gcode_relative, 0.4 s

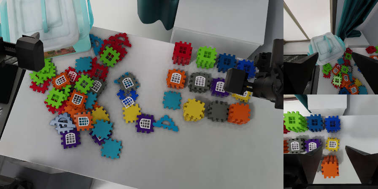R 440 -257 72, 28 2 -96, 1 -100 -2, 59. L 357 318 282, 78 2 -62, 1 -100 -1, 86. Camera 163 -7 785, 25 6 -97, 25 -97 0

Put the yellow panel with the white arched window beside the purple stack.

T1 G91 G1 X-15.1 Y-5.9 Z46.7 A0.0 B0.0 C0.0 S59.2
